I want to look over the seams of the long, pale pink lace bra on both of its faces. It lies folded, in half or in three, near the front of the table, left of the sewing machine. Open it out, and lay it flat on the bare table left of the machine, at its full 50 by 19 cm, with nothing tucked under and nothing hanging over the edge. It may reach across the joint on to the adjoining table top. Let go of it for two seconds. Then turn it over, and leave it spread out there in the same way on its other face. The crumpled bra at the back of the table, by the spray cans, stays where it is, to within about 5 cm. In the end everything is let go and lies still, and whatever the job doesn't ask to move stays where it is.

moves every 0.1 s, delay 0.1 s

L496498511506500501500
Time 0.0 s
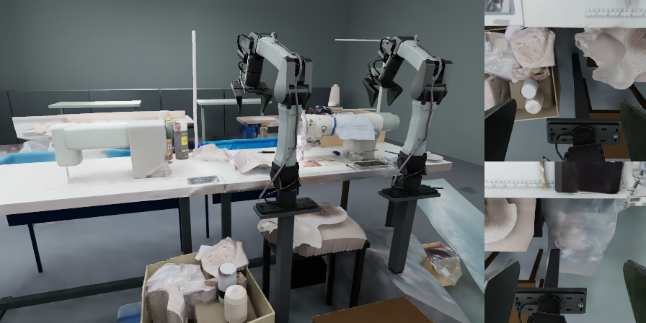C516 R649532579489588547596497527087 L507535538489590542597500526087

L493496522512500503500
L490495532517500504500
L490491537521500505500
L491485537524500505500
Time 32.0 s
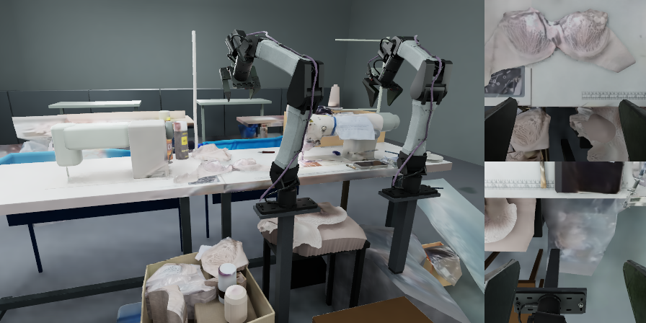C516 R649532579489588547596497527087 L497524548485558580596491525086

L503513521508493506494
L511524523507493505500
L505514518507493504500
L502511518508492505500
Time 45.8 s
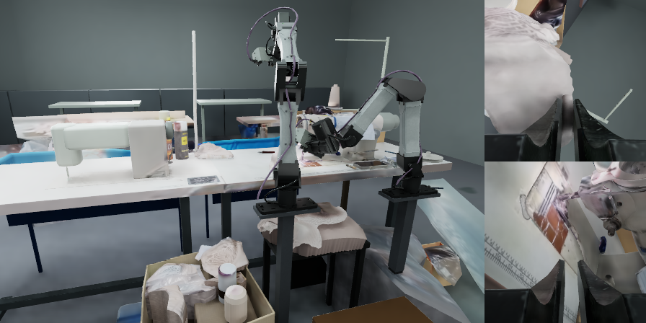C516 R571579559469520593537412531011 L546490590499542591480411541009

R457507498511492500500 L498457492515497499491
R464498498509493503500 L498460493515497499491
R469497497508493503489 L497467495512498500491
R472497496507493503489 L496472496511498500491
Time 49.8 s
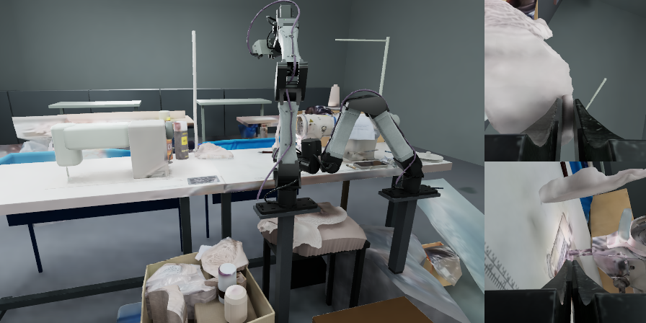C516 R550589559455506589526405519000 L545479589497530595478407529009

hold
hold
hold
hold
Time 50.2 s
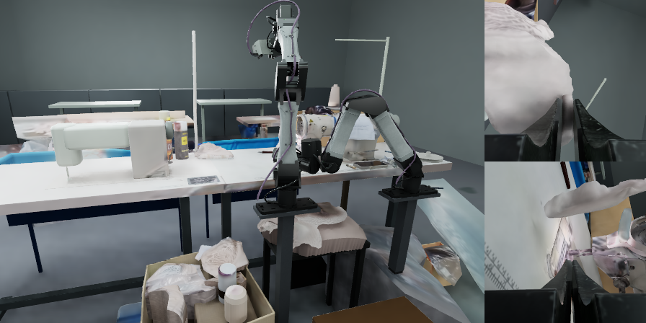C516 R550589559455506589526405519000 L545479589497530595478407529009

hold
hold
hold
hold
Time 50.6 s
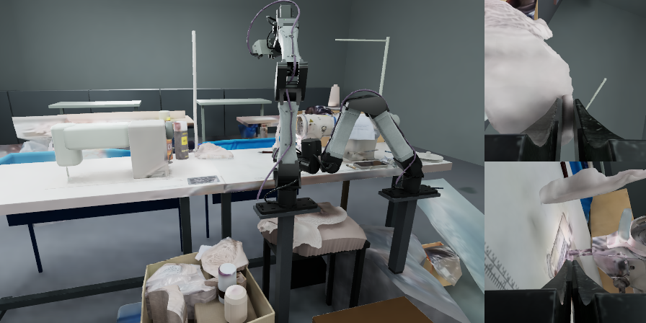C516 R550589559455506589526405519000 L545479589497530595478407529009

hold
hold
hold
hold
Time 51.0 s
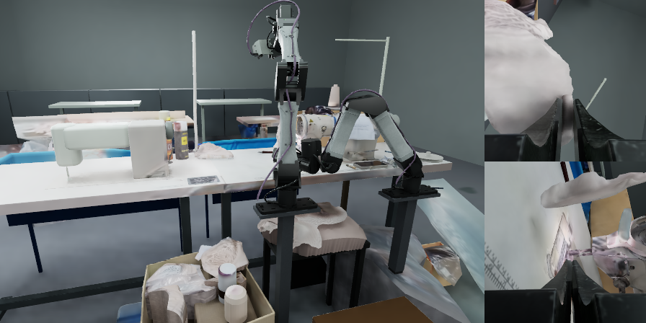C516 R550589559455506589526405519000 L545479589497530595478407529009

hold
hold
hold
hold
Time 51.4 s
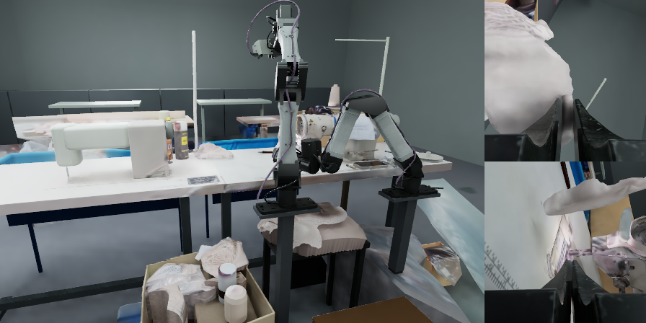C516 R550589559455506589526405519000 L545479589497530595478407529009

hold
hold
hold
hold
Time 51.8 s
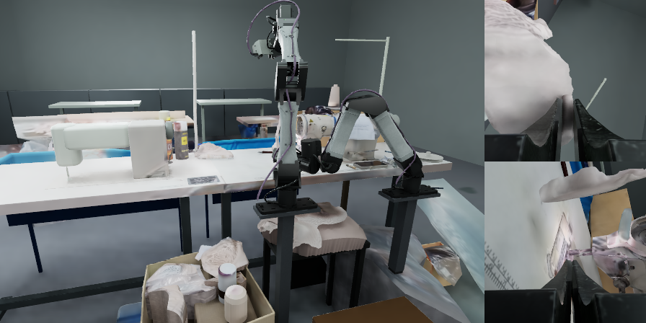C516 R550589559455506589526405519000 L545479589497530595478407529009

hold
hold
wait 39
R487503507
R474505514
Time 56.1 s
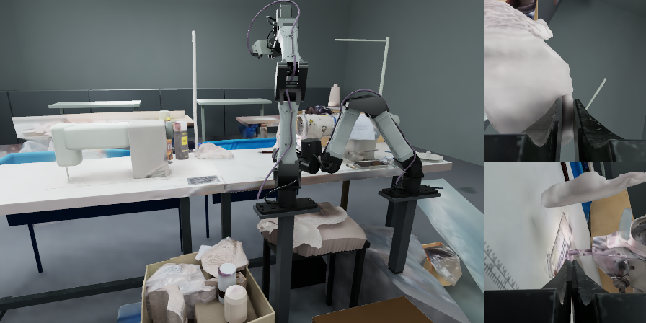C516 R549589559455506589526405519000 L545479589497530595478407529009

R465507518
R467509525
R470510530
R472510531500499497500
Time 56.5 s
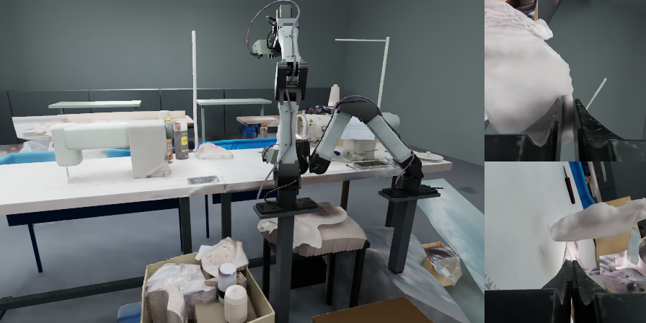C516 R538590564455505589528406519000 L545479589497530595478407529009

R476509534500499497500
R479508536499499497500
R480507537499499497500
R480507539500498497500
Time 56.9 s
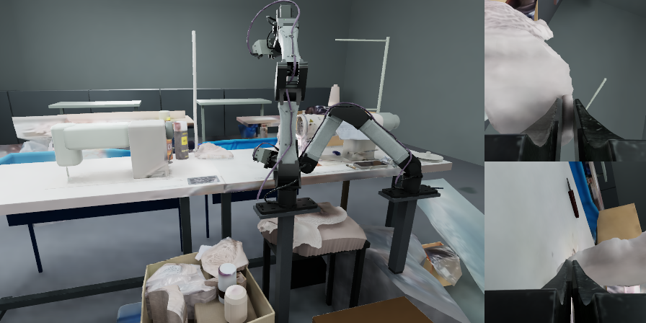C516 R530592576456505590528406519000 L545479589497530595478407529009

R480509540500498497500
R481510538500498496500
R496509527499498497500 L494508496
R511508515499498497500 L488517492
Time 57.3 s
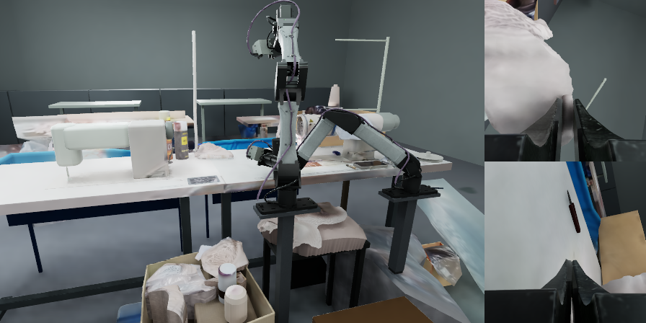C516 R525594589456505590528406519000 L545480589497531595478407530009

R522507507499498498500 L483519489
R527503504 L480507487507501500491
R527488506502499504500 L482501487509502500491
R527476509503500507500 L485503488509503500491
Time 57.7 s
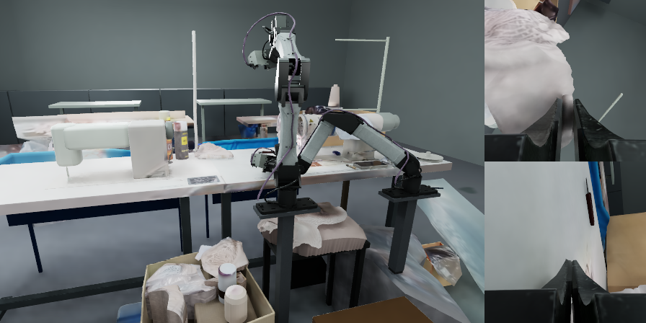C516 R531603590455512588519405523000 L539492585495537593477409535009

R529477510503501507500 L486506490508504500491
R529478510502501507500 L486509491507504500492
R530477496502501507500 L488507492507504501491
R533477484502502506500 L491506492507504501492
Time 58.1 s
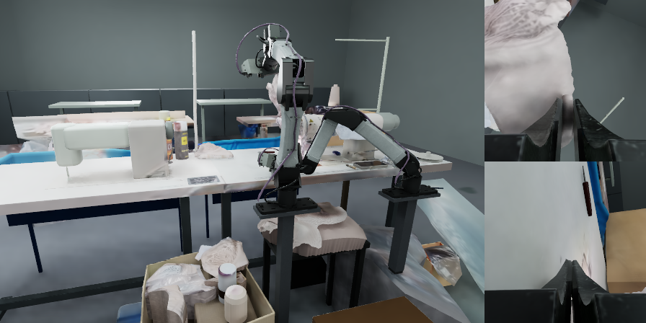C516 R538602591453511588520405523000 L533500581495536593476409534009

R530477479502503506500 L495501494507504501492
R529477474502503506500 L494501494507504501491
R529476468503504507500 L492503493507503501491
R526473470503504508500 L493503493506503501491
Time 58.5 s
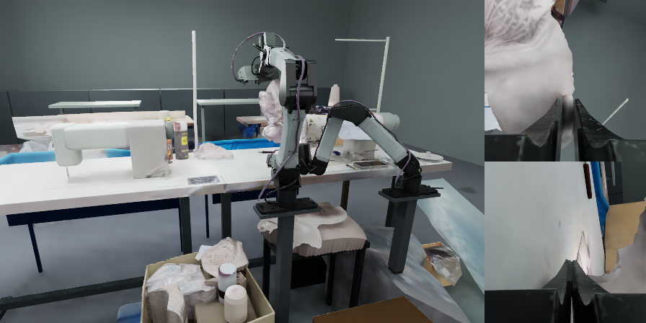C516 R548603585453513587517404524000 L530506579496535593476409533009

R526470469503504510500 L493504493506503501491
R525468472503504511500 L494502494506503502491
R525469473503504511500 L493504494506503501491
R517469482503504512500 L496498496506503501491
